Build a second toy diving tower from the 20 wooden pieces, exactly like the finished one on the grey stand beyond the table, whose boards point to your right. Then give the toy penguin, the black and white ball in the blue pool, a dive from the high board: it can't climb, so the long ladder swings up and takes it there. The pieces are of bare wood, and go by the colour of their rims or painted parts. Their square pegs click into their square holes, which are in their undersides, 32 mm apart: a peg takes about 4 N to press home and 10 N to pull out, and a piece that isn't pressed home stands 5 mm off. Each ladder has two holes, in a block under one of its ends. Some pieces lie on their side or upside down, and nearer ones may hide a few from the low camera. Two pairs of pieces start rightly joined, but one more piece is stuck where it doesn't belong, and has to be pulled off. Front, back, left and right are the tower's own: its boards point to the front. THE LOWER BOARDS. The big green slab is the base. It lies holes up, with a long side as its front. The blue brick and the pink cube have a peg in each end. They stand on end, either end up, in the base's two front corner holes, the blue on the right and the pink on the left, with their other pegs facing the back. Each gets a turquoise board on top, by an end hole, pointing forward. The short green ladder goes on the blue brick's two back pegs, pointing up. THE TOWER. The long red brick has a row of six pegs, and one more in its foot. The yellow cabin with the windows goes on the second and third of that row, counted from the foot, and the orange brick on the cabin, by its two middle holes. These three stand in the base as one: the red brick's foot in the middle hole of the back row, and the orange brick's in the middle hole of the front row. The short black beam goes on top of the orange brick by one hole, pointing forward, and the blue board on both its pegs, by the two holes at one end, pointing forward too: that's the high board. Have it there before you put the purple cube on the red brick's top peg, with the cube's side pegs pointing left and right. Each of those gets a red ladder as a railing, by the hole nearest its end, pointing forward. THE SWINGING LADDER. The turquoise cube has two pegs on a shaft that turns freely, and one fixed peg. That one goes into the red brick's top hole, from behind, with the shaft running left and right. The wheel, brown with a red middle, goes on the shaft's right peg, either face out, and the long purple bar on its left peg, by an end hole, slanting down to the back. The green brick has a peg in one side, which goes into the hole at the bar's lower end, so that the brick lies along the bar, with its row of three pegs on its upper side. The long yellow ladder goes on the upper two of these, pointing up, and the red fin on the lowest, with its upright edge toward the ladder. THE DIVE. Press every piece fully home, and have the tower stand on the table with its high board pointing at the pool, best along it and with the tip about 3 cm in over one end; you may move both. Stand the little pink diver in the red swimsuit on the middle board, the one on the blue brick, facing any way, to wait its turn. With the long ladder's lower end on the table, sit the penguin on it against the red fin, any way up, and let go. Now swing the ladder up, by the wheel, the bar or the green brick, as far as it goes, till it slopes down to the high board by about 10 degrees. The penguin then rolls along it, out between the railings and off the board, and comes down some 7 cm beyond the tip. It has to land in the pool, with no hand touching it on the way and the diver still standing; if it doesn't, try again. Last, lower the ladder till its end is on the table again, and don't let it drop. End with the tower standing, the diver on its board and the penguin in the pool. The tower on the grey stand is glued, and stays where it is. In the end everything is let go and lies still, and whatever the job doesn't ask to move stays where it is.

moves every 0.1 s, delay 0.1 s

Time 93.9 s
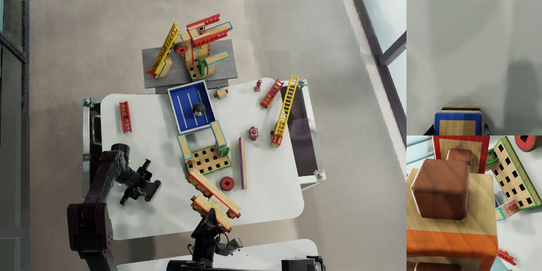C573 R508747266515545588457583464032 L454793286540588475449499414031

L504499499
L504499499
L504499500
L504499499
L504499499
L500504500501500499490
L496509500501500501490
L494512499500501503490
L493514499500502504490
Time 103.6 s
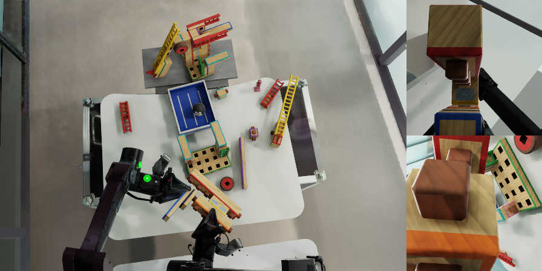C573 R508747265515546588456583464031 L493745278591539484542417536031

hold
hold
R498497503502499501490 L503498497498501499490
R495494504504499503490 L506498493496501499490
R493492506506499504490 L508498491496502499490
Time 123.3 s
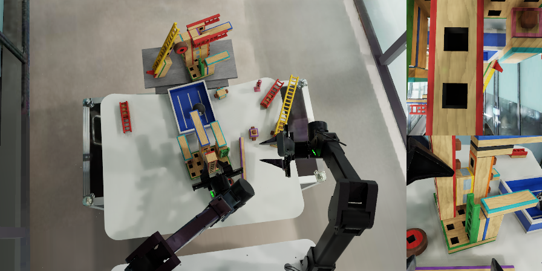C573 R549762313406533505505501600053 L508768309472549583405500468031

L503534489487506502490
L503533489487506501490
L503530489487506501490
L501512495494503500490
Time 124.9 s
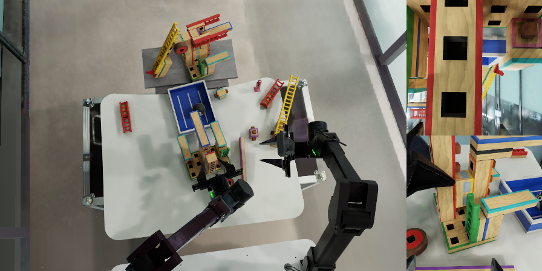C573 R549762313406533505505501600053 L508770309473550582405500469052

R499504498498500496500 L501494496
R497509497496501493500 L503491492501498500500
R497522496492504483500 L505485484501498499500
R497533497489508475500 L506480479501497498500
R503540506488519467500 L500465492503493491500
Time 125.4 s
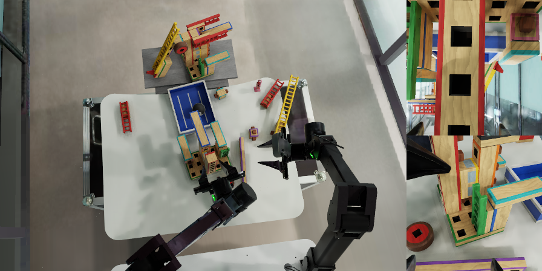C573 R547767311413548504509509599053 L511766304473550582405501468052

R510544515489529464500 L494454508504489485500
R518538530494541468493 L486449518505487480500
R522532539500549473493 L482451519505487478500
R520520543507554483500 L479457518504486477500
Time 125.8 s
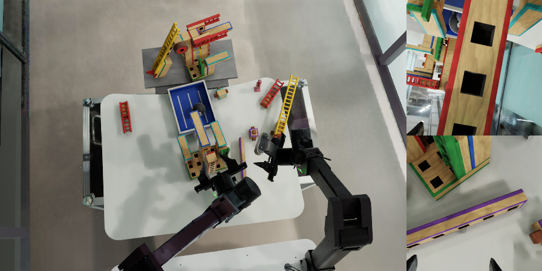C573 R551782316446580526552508585047 L507747309472550582414525456052

R516510542513557490500 L477459519504485475500
R506496534518557502500 L472467522504482471500
R498485527523556510500 L467473526505479467500
R495484522522544514500 L464493531505476466500
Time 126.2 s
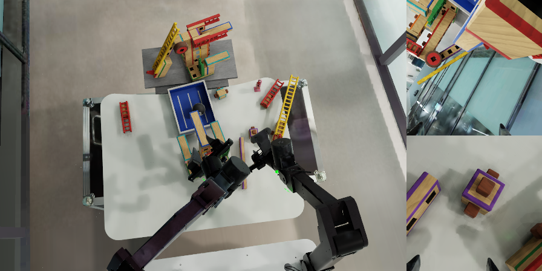C573 R553786325481576562593493536047 L498732319472554579440554442052

R495488520520533514500 L465508534504475465500
R501498518512519509500 L469525533503476467500
R505502517507511503500 L472535532502478469500
R504499513505505501500 L474537530502479471500
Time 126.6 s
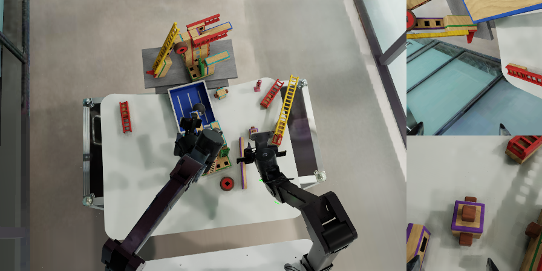C573 R550786329491565576599501511047 L483738331470562573486572432052

R505496510504504500500 L474537529503478471500
R505495507504503499500 L472537527504478472500
R504496506503503499500 L471538526504477472500
R504496506503503499500 L468537524504476471500
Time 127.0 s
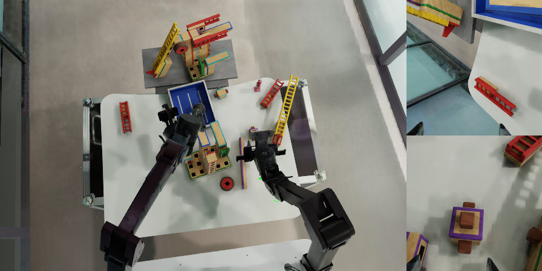C573 R550786330491564576599502510047 L471751341472569567530572438052

R504497505503503499500 L467537522504476471500
R503497504503502499500 L464532521505474469500
R502498503 L462531519505473468500
R501499501 L459529517505471467500
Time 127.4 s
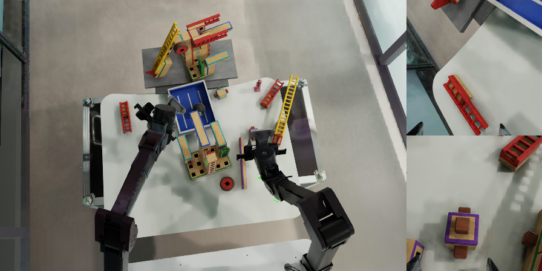C573 R551785331493562578600501508047 L456764349476576561571556458052

L458525517506470466500
L457521515507469465500
L456519514508468465500
L461523517507472469500
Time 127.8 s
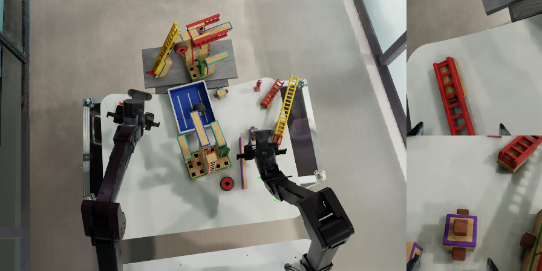C573 R551785332493561579600501508047 L437772354483580558597523496052

L466527520506476473500
L481530522503486483500
L495530524502495491500
L504522518501500497500
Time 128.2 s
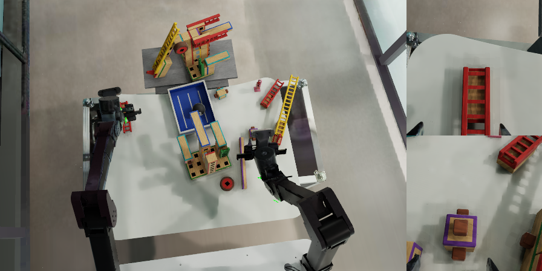C573 R551785332493561579600501508047 L426782361487580558598502520052

L504516511
L502506506
L502502504
L502502502
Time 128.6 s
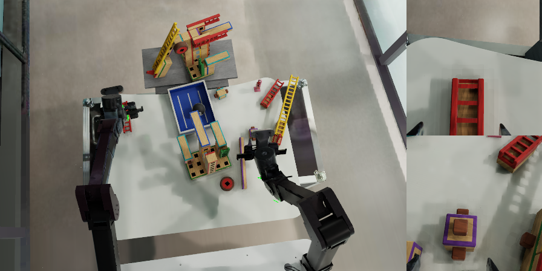C573 R551785331493562579600501508047 L427786364488580559598501519052

L502503501
L502503501
L502503501
L502502501
hold
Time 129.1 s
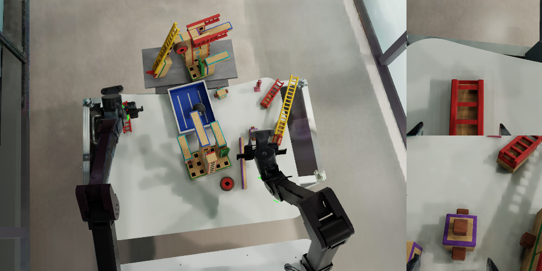C573 R551785331493562579600501508047 L427787364488580558598501519052

hold
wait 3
R500509508 L499510507
R500518515 L499520513
R499522519 L497527515
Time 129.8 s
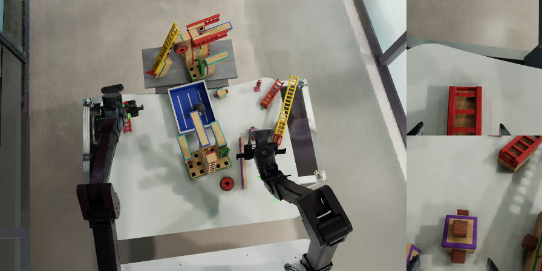C573 R551789334494562578600500507047 L427789367488579560598501519052

R497520521 L496527515
R496514517 L496518511
R497510512 L497513507
R497504507 L497506502
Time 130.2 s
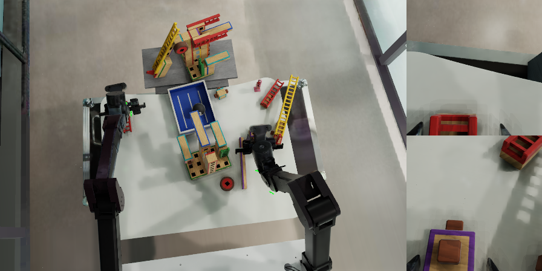C573 R551796340494562578600500507047 L427797372488579560598500519052

R497500503 L498503499
R497499500500499501469 L498499499499500500462
R497498500500499501469 L499497499499500500462
R497498500500499501481 L499499499499500500475
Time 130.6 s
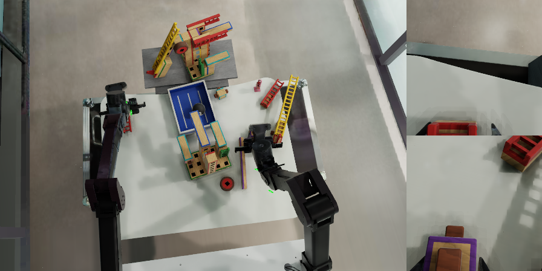C573 R551796340494562579600500507031 L427797373488579560598500519031

R497499500500499500485 L498500498499500500485
R498492500500499500485 L498495498499500500485
R499486501500500500485 L499489498499500500485
R495469500502497498490 L506473498501500495490
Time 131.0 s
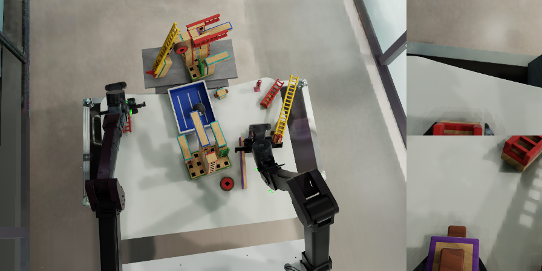C573 R551794340494562578600500507031 L427797372489580559598500519031

R491456499504495496490 L514460498503501490490
R483440496509490491490 L534448495507502477490
R478433492512486487490 L550444492510503467490
R475430486515483484490 L559446484510505462490
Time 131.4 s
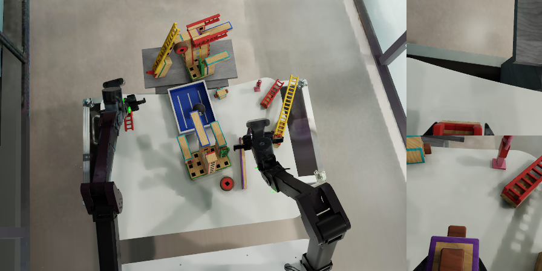C573 R545773340490554584598491517031 L436782370508577563595476517031

R475431483516483482490 L561447477509506462490
R475433478517484481490 L556449468506508463490
R474434475518485481490 L552450462504509464490
R471437470519485480490 L547455453501510466490
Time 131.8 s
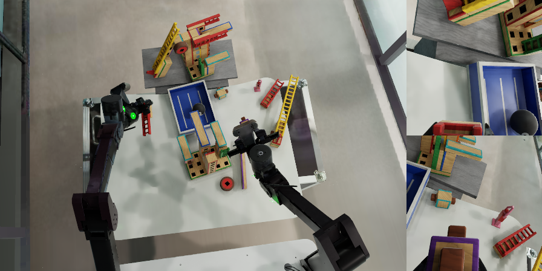C573 R535747333481537591588465532031 L457766358546560565574434509031

R468440467520486479490 L545459447499512468490
R462448464521486478490 L542464441497514471490
R457453462522487478490 L538467437497515473490
R452465457522487478490 L532472433495515475490
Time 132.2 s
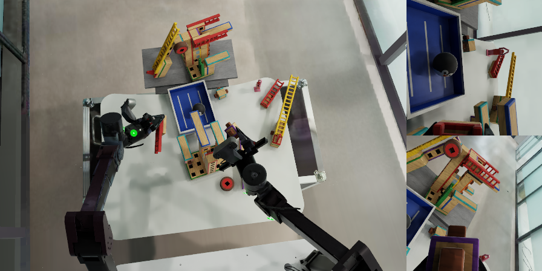C573 R520728320470520593567435535031 L473754337573541555546411505031

R450475453523488479490 L529475431495516477490
R457503452523488478490 L525479428494517479490
R466527453522489477490 L523482426493517481490
R488547458520490477490 L524487438494514486490
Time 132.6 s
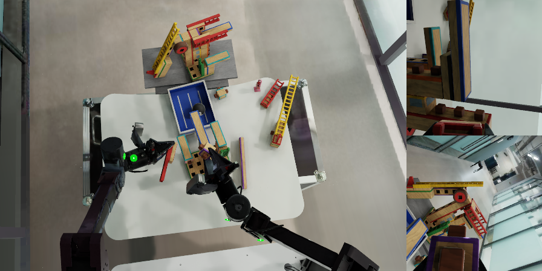C573 R502730301457506590539411525031 L482747310590523537522403508031

R504550462519490479490 L526491452496511490490
R504536475515493485490 L523495472499506495490
R495520486512494491490 L518497485500503497490
R486502495507496498490 L509498494
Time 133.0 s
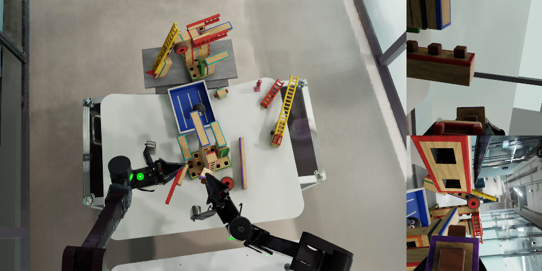C573 R503747291450502586515402511031 L491745298595516527514401509031

R484497501504498500490 L502499498
R488494501
R495497500
R497498499
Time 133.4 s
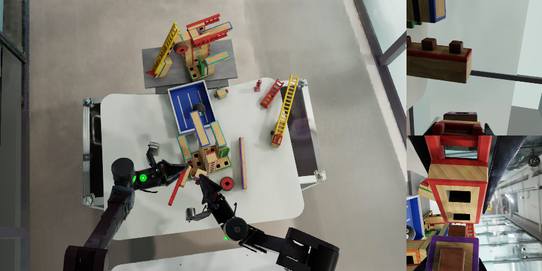C573 R500747291448500586514401509031 L492745297595515527513401509031

R498498499
R498497499
R498497499
R498498499
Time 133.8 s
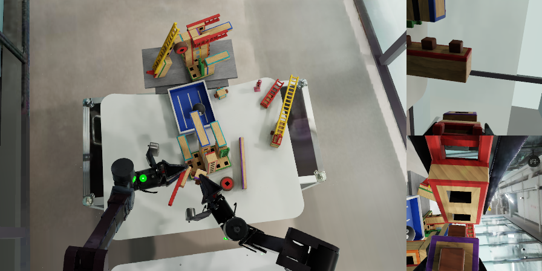C573 R500746291448500586514401508031 L492745297595515527513401509031

R499498500
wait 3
L500500501
L500499502500500502490
L501500502
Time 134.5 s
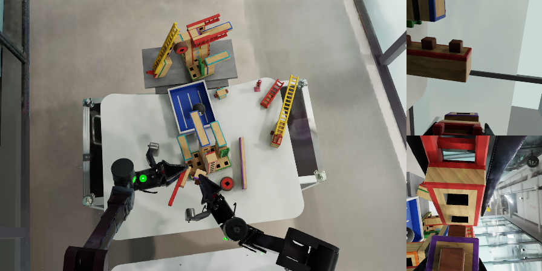C573 R499746291448500585514401508031 L492745297595516527514401509031

L502500500
L503501499
L505501498499501500490
L505501497
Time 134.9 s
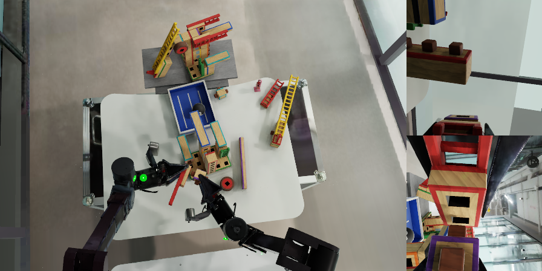C573 R499746291448500585514401508031 L492745297595517527515402509031

L505501497
L505501498
L506500498
L505500498
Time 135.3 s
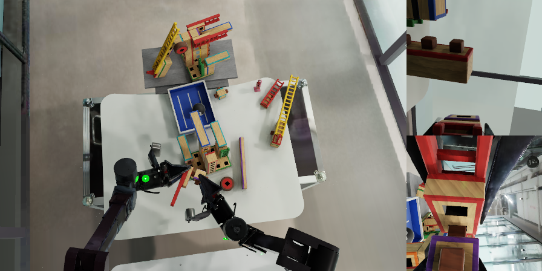C573 R499746291448499585514401508031 L494745297595517527515402510031

L503500498
hold
hold
R496499497500498500490 L505499495499502499490
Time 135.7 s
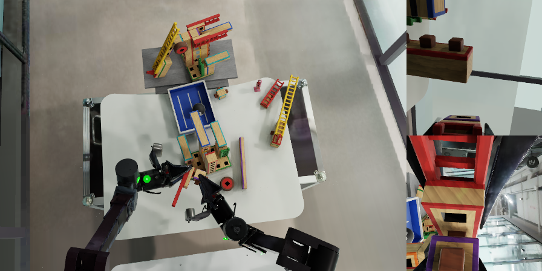C573 R499746291448499585514401508031 L494745296595517527515402509031

R492497495501495501490 L510499490499504499490
R489496493501493501490 L512499487499507498490
R486494491501491502490 L514499483498509498490
R486496491501492502490 L513499484498509498490
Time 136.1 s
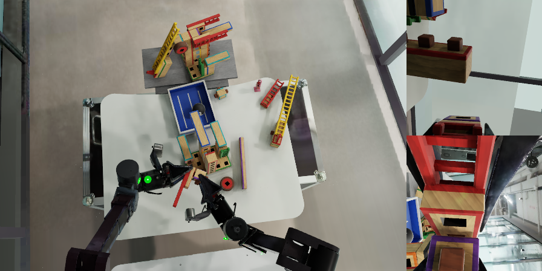C573 R499746291448499585515401508031 L495745296595517528515402510031

R486496491501492501490 L512499484498509498490
R492498495500495501490 L508499491499505499490
R498500499500499500490 L503500498500501499490
R501501500500500500490 L501500501500500500490
R503502501499502500490 L499500503501499500490
R500501500 L501500500
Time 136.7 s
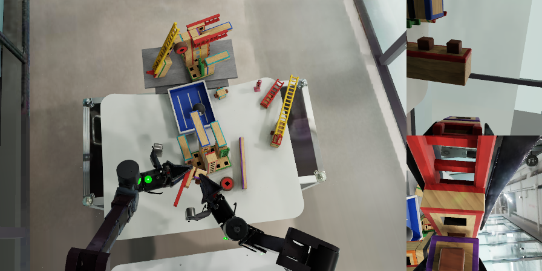C573 R500746292449499586515401508031 L495745297594517529515402509031

R499501499500499500490 L502500498500501500490
R499501499 L502500498
R499501499 L502501498
R499501499 L502501498
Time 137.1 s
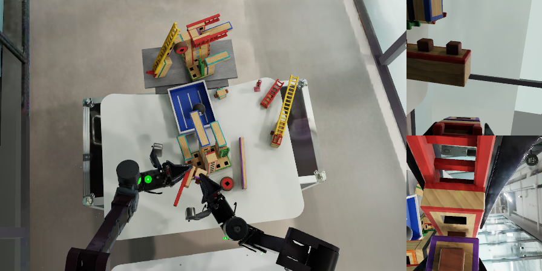C573 R500746292449499586515401508031 L495745297594517530515402509031

R499501499 L502501498
R499501499 L502501498
R499501499 L502501498
R498501499 L501500498
R498500499 L501500498
R494499496500497501490 L506500494499506500490
R489497493500494501490 L511499489498510501490
R486495491500492502490 L514498485498513501490
R483495488501489502490 L515498482498516500490
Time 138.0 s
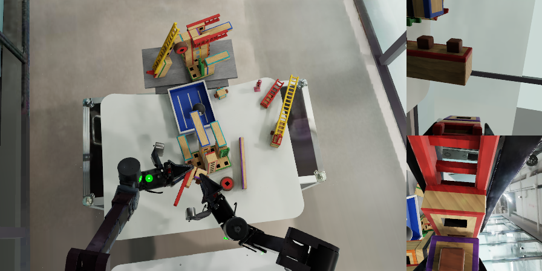C573 R500746292449499586515402508031 L496745297595520525518402510031

R483496489501490501490 L512499483498514496490
R482496488501489500490 L510500483496512493490
R482496488501489500490 L509500482496509491490
R482495487501489501490 L509499481496506492490
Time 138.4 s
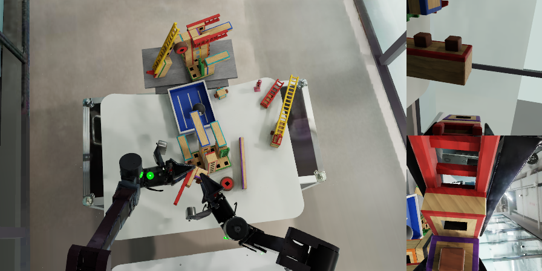C573 R500746292449499586515401508031 L497746297596518522516402510031

R482494488501489502490 L509497481497505494490
R483493489501490502490 L510496482498504497490
R483493489501490502490 L511495483499504500490
R485493490501491502490 L512495484500505502490
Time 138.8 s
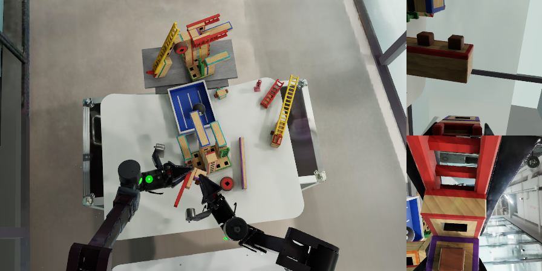C573 R499746291448500585514401508031 L496746296595516528514401510031

R485494490501491502490 L513496484500508502490
R485495490501491501490 L513497484500510503490
R484496490501491501490 L512498485499512501490
R484496490501490500490 L511499485499514499490
